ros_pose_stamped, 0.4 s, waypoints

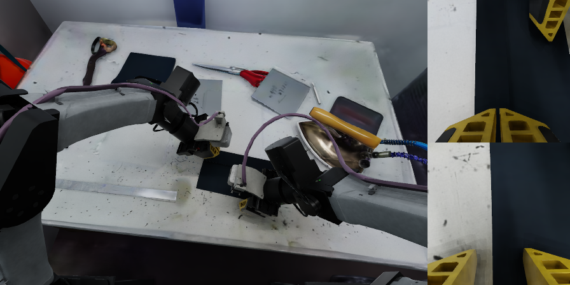R 222 -83 16, 13 56 -82, 98 -22 1, 37. L 328 -5 48, -14 -65 -75, -98 22 0, 3. Camera 51 -10 600, 48 1 -88, 2 -100 0
right_pose: {position: {x: 0.2221, y: -0.0835, z: 0.0156}, orientation: {x: -0.744, y: -0.597, z: -0.238, w: 0.184}}
right_gripper: {position: 0.0374}
left_pose: {position: {x: 0.3276, y: -0.0053, z: 0.0484}, orientation: {x: 0.583, y: -0.731, z: 0.224, w: 0.277}}
left_gripper: {position: 0.0029}

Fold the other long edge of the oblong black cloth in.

right_pose: {position: {x: 0.2171, y: -0.0861, z: 0.0093}, orientation: {x: -0.748, y: -0.593, z: -0.229, w: 0.188}}
right_gripper: {position: 0.0378}
left_pose: {position: {x: 0.3249, y: -0.0055, z: 0.0350}, orientation: {x: 0.585, y: -0.730, z: 0.212, w: 0.282}}
